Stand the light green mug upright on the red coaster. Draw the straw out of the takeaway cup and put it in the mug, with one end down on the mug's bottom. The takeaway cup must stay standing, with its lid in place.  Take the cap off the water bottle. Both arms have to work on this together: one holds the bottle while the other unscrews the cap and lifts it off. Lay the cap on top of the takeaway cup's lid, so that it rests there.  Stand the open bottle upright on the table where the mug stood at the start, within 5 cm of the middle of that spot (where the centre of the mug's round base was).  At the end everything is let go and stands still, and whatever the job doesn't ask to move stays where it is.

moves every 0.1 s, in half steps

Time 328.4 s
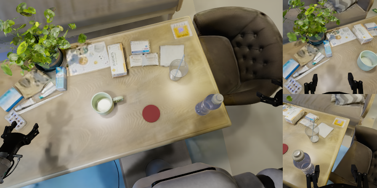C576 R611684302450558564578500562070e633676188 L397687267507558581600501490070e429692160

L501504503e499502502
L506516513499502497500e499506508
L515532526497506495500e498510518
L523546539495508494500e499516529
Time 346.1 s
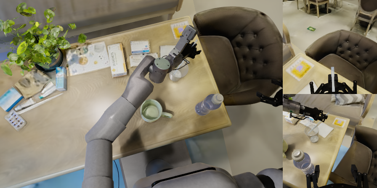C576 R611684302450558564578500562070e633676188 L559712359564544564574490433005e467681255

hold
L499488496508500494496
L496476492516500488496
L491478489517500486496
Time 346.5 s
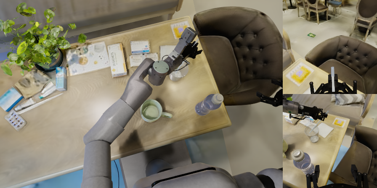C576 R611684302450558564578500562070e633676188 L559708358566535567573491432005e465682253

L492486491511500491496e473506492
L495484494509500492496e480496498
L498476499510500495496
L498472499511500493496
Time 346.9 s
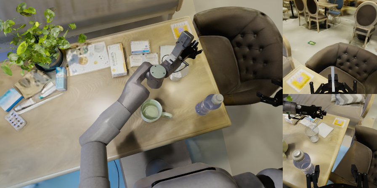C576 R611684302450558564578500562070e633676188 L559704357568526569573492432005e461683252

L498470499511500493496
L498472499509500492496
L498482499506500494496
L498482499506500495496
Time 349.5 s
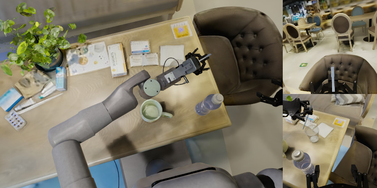C576 R611684302450558564578500562070e633676188 L562687328585514551548519414005e440665253

L444566352500530532496e415398477
L425568359493524527496e422402467
L419560371487518521496e433412460
L424546390484512516496e446426460
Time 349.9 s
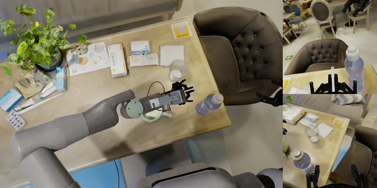C576 R611684302450558564578500562070e633676188 L549700301588531536531520407005e425647247

L440530418486506510496e461446464
L463516451492502506496e478468478
L483508480e490486491
L495502496
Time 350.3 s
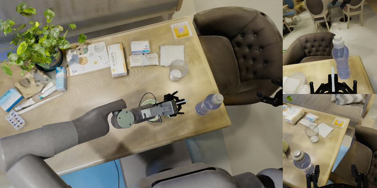C576 R611684302450558564578500562070e633676188 L542703292588535532528517406005e421641243

hold
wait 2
R494506498500496500500e499500497
R475522494501488503500e494500494
R452542485505478506500e490500486
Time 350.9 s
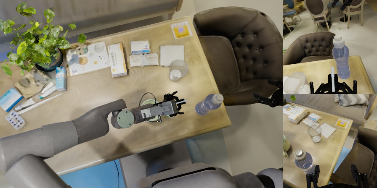C576 R607686301445557561574499567070e632676187 L542703292588536533528517406005e421641243

R433558474507472511500e484500478
R421562464506468514500e480500477
R419558457507468517500e482500477
R424548457510472516500e481500479
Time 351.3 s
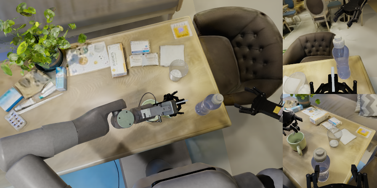C576 R592697294427546551557499582070e629676184 L542703292588536533528517406005e421641243

R437536461508478515500e483500480
R460522473503486509500e489498488
R485512487501496504500e495498494
R497504495
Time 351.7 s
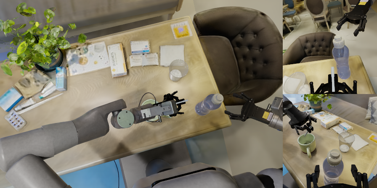C576 R585701290421541546550499587070e627676181 L542703292588536533528517406005e421641243

hold
hold
hold
R497502503500500500493 L496510499
R492504504500500500493 L492522499
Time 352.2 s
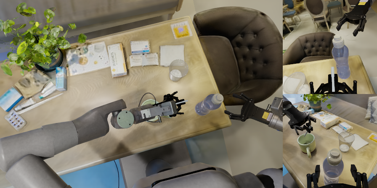C576 R585701290421541546550500586067e628675181 L542704292588535532528517405005e421641243

R490506505500500500495e524472503 L489530501
R489504507e530466505 L487532502
R488510498 L487530502
R489508501 L487530500
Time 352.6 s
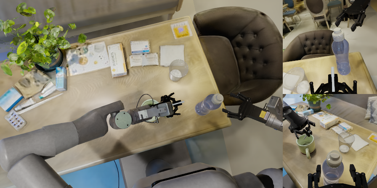C576 R583702291421541546551500586064e631671182 L539709292588535533528517406005e420644243

R488506505 L489530501
R492502504e517482507 L494520500
R492502504e518480508 L494522500
R491506501 L492526499
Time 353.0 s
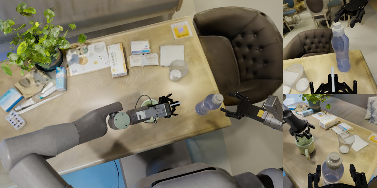C576 R581703292421541547551500586064e633670183 L538714292588535533528517406005e420646243

R489506503 L487532500
R488504505 L490530499
R490504505 L490530499
R489504507 L490530499
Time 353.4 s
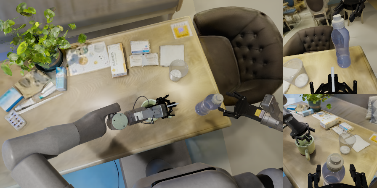C576 R580704293421541546551500586064e634670184 L535719292588535533529517406005e420649242

R489504507 L490532499
R492502504 L494520498
R487506506 L499514497e496518492
R482508511 L499510497e496518492
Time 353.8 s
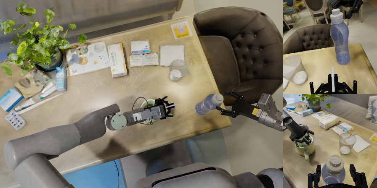C576 R578705294421541546551500586064e634671185 L534723292588536532528517405005e420651242

R480508510 L496512501
R485504508 L497508501
R487504508e510500514 L497506501
R486506510e510500514 L497506501
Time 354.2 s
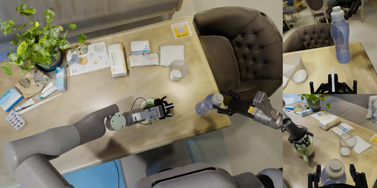C576 R575706296421541546551500586064e635671187 L534724292588536533529517406005e420653241

R488504505 L498506499
R496502501500498500460 L501504498500502500524
R500500500500500500460 L501502498500502500524
R499500502500500500460 L500502500500500500518
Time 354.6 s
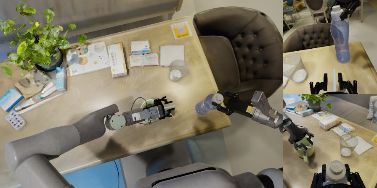C576 R574707296421541546550500586041e636671188 L533725292588536532528517405026e420653241

R499500502500500500460
R500500500500500500460
R500500500500500500460
hold
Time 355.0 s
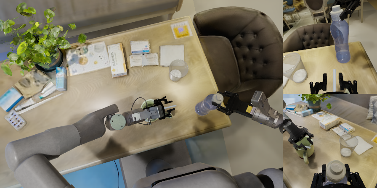C576 R574707296421541546550500586041e636671188 L533725292588536532528517405027e420653241

R500490500 L494490498500500500540
R500480500 L489480496500500500540
R498472499 L485472495500500500531
R498474499 L485472495500500500511
